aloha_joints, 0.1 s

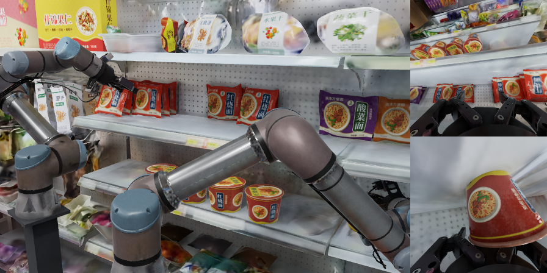R joints 44 -28 72 -154 -13 -55, 818 -587 106, 76 62 -21, -57 78 24, 88. L joints 12 -149 127 -84 -35 -71, 373 241 448, 83 2 -55, -2 100 0, 87. Camera -473 -996 632, 70 68 -24, 70 -72 0
[0.203, -2.595, 2.222, -1.462, -0.616, -1.237, 1.00, 0.766, -0.483, 1.263, -2.695, -0.235, -0.956, 1.00]

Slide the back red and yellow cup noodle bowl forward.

[0.203, -2.595, 2.222, -1.462, -0.616, -1.237, 1.00, 0.774, -0.546, 1.228, -2.049, -0.202, -1.488, 1.00]
